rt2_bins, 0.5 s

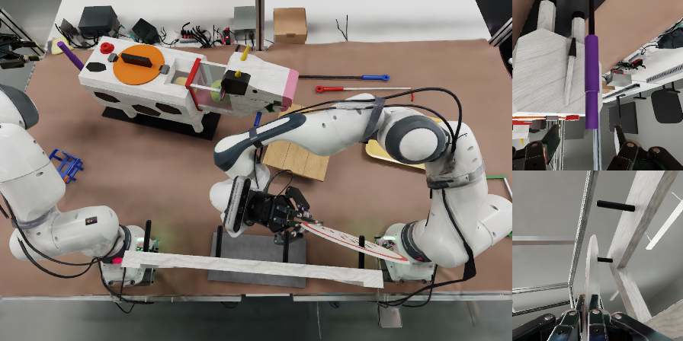R -15 -92 547, -37 -65 67, -93 27 -24, 5. L 623 794 368, 38 -82 -42, 91 42 1, 59. Camera -85 10 1040, 35 2 -94, 0 -100 -2

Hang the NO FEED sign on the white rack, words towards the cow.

0 128 128 128 128 128 128 255 128 128 128 128 128 128 77
